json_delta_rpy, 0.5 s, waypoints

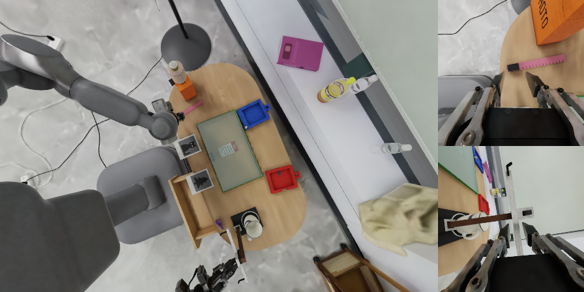R 318 -354 219, 94 34 3, -2 -4 100, 31. L 284 322 63, 2 37 -93, 100 -2 1, 46. Camera 411 54 841, 2 6 -100, 93 -37 0

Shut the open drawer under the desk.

{"right": {"position": {"x": -57.6, "y": -9.1, "z": -10.0}, "rotation": {"roll": 3.7, "pitch": 4.1, "yaw": -3.2}, "grip": 0.36}, "left": {"position": {"x": 1.1, "y": -0.4, "z": -1.1}, "rotation": {"roll": -0.1, "pitch": 0.0, "yaw": -0.1}}}
